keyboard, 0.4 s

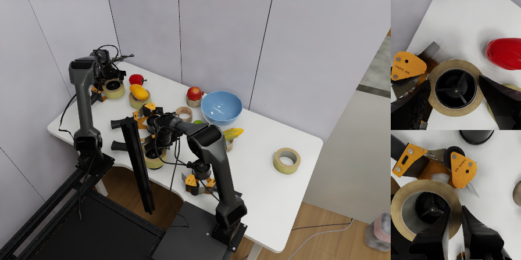R -133 1063 768, -12 98 18, 86 1 50, 19. L -425 1074 1199, -1 96 28, 99 -2 10, 88. Camera 1144, 0 77 63, 100 -1 0

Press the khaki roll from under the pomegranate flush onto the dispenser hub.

R> a4 r9 s1 z40 L> r1
